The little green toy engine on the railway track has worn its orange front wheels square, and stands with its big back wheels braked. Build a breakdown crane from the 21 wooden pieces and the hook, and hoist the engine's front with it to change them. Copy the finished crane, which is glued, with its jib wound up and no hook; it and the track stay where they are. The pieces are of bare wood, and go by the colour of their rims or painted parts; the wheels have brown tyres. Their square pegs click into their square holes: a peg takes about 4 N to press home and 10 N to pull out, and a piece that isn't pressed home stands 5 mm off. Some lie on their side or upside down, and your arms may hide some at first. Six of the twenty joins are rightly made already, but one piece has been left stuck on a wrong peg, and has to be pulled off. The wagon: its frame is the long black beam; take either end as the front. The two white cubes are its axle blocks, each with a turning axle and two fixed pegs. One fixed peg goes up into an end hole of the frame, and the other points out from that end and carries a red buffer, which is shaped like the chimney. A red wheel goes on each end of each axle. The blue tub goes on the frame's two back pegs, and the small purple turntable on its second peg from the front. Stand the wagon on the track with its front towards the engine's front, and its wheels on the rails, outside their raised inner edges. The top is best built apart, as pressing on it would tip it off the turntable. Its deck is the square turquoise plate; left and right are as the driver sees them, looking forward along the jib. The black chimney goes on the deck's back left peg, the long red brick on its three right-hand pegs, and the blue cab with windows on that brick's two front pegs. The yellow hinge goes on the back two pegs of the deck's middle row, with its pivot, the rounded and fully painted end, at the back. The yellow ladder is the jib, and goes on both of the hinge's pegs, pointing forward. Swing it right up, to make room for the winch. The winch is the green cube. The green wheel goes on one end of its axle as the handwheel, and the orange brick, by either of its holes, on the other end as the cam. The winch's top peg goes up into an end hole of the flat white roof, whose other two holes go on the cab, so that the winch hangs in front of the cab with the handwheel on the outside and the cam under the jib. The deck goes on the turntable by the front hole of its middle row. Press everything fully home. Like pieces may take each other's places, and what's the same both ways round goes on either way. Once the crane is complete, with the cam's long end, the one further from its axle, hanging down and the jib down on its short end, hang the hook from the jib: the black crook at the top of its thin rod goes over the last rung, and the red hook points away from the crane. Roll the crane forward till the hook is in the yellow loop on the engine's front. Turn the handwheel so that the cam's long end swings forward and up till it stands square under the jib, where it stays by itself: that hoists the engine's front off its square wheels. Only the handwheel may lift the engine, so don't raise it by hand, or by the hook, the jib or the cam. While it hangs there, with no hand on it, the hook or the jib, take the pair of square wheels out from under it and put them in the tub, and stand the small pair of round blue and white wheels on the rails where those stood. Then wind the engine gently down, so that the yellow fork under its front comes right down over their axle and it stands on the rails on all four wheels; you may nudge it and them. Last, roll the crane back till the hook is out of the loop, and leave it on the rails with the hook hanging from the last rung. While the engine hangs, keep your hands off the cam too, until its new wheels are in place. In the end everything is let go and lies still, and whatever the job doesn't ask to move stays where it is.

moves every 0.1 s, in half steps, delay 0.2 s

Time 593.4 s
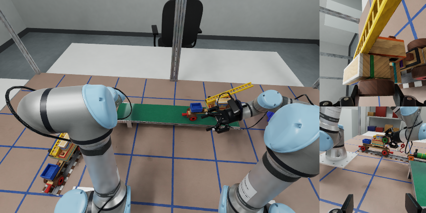C548 R554673371406531484481493598072 L392692361435537434509590542051

hold
hold
hold
hold
hold
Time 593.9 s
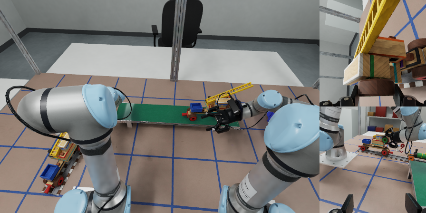C548 R554673371406531484481493598072 L392692361435537434509590542051

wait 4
L500500504
L501500510502500500490
L504500518504500500490
L504500524508500499490
L507500534506500499490
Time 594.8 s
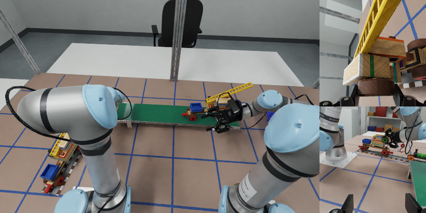C548 R554673371406531484481493598072 L392692361435537434509590543051

L508500539
L507500535
L507500537
L508500539
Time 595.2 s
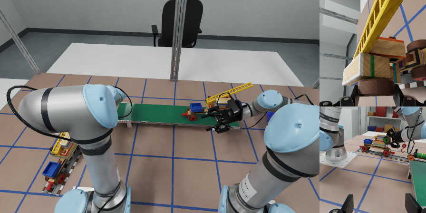C548 R554673371406531484481493598072 L393692364434539435509589545051

L507500534
L507500537
L507502537
L507502534
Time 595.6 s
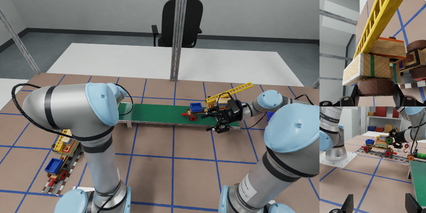C548 R554673371406531484481493598072 L394692369434539436509589545051

L507502534
L507502534
L507500534
L507500528
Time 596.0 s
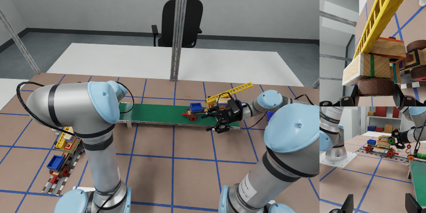C548 R554673371406531484481493598072 L394692373434539436509589545051

L504502520516498497490
L503504514530498493490
L501504510545500490490
L500504504553500487490
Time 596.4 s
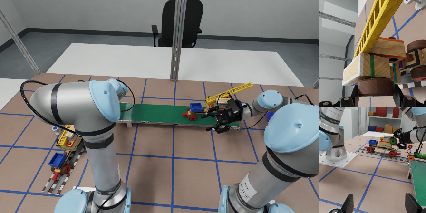C548 R554673371406531484481493598072 L395692376435541436509588546051

L500504504559500487490
L500504504561500486490
L500504504561500486490
L500502504561500486490
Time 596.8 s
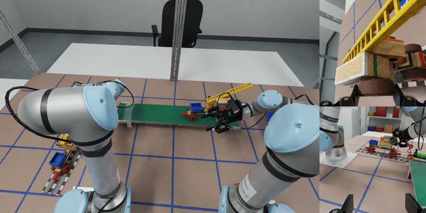C548 R554673371406531484481493598072 L395692377437556446513576563051

L500502504561500486490
L500502504561500486490
L500502504561500486490
L500502504563500486490
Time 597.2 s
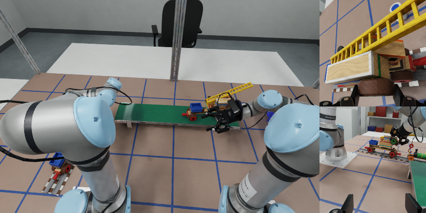C548 R554673371406531484481493598072 L396693377440571463517557581051

L500502504563500486490
L500502504563500486490
L500502504563500486490
L500502504561500486490
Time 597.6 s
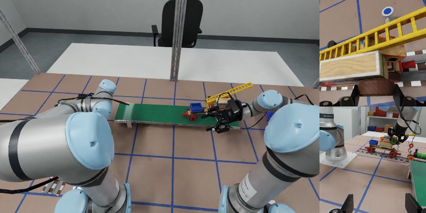C548 R554673371406531484481493598072 L396693378445581483520533592051

L500500504561500486490
L500500504561500486490
L500500504561500486490
L501500506561500486490
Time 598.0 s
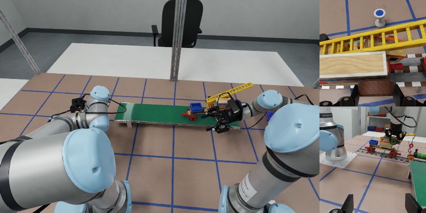C548 R554673371406531484481493598072 L396693378449586505521507598051

L500498504563500486490
L500498504563502486490
L500498504557502489490
L500498504553502489490
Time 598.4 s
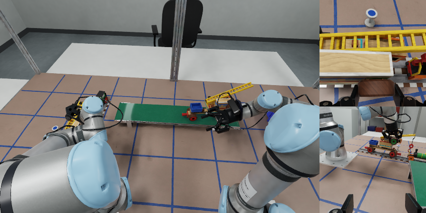C548 R554673371406531484481493598072 L396693379454585527520481596051

L500498502543500492490
L500500502534500493490
L500500502522500496515
L500500502514500497515
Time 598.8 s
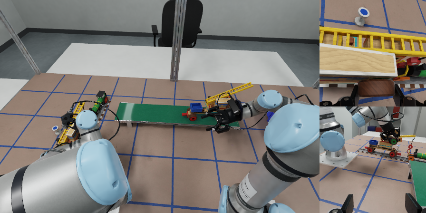C548 R554673371406531484481493598072 L396693379458579546520459589051

L500500500508500497515
L500500500504500498515
L500502500502500498515
hold
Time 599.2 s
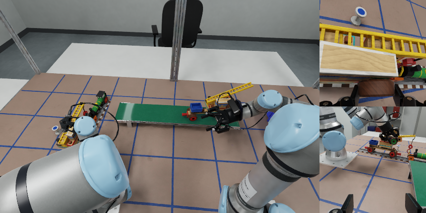C548 R554673371406531484481493598072 L396693379459576551519452586058

hold
hold
hold
hold
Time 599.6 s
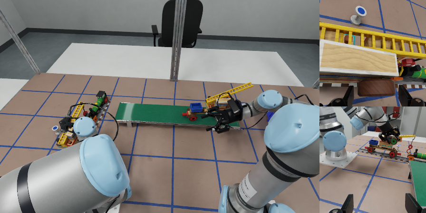C548 R554673371406531484481493598072 L396693379460575552519451585066

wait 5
L500496500
L502494498
L507484491
L511476485
L513476485
L514472483
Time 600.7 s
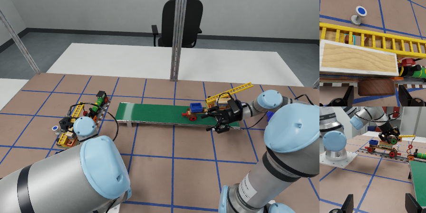C548 R554673371406531484481493598072 L396693379460576552519451585066

L516470480
L514474483
L511482487
L507488491
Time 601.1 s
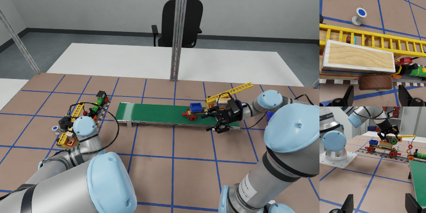C548 R554673371406531484481493598072 L398689377460576552519451585066

L504494496
L502496498
hold
hold
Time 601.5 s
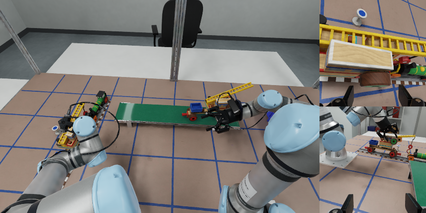C548 R554673371406531484481493598072 L399688376460576552519451585066

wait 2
L500500500498498500500
L502496504494496499500
L509490509490492497500
L515482515484486497500
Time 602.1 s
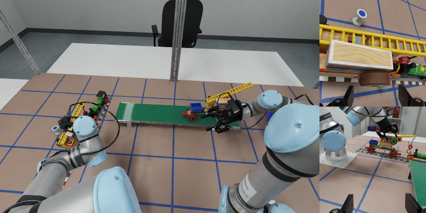C548 R554673371406531484481493598072 L399687375460576552518452586066

L524470520478482498500
L534454521472478501500
L542438520470476507500
L550420520471478513500
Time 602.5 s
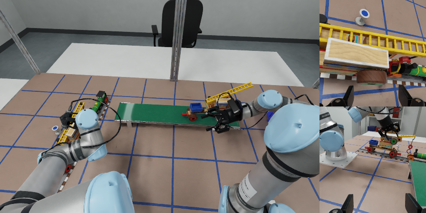C548 R554673371406531484481493598072 L401685377458579545513457589066

L556406517474478518500
L557396513476482522500
L555396511480486524500
L549406508486490523500
